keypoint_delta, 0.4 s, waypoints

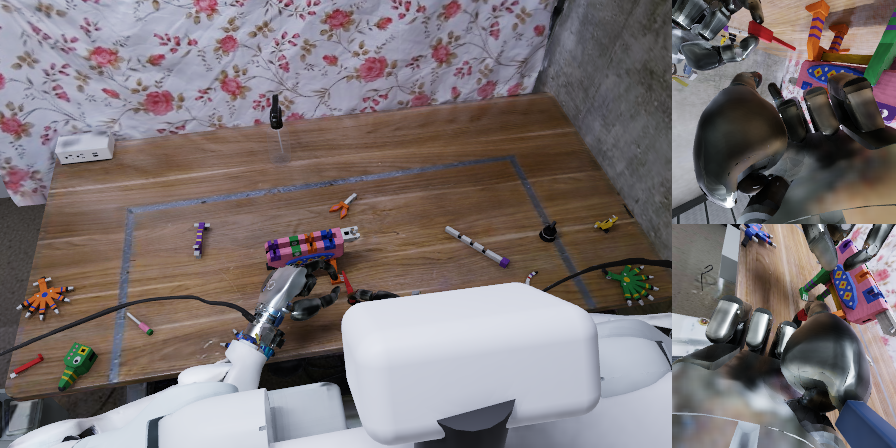R 32 999 590, -89 -1 46, 1 -100 0, 11, tips 4 -161 235, 4 -180 236, 9 -149 145, 31 -152 139, 49 -153 126. L 2 937 589, 87 39 32, -20 -30 93, 14, tips -30 159 223, -29 181 220, -17 158 128, 3 162 122, 21 171 111. Camera 1060, 0 78 62, 100 0 0

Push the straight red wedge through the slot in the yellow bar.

R493497523497496492496519494i500500500 L500500500499499504501502496t500500500i500500500r500500500
